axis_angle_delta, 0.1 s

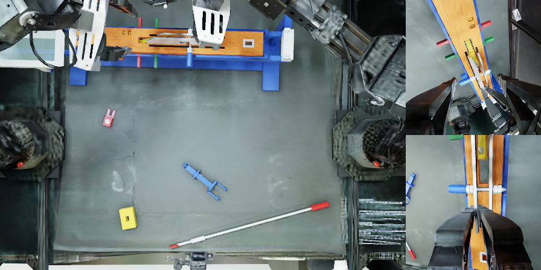R 222 -8 227, -23 27 -93, 96 -6 -26, 2. L 215 125 281, 20 -34 -92, 93 -24 29, 55. Camera 10 -13 839, 2 0 -100, 0 -100 0

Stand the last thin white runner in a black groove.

right position: -0.1 0.0 -0.3; rotation: 0.40 0.52 -0.75 0.5; gripper: 0.0
left position: 0.0 0.0 0.0; gripper: 5.5
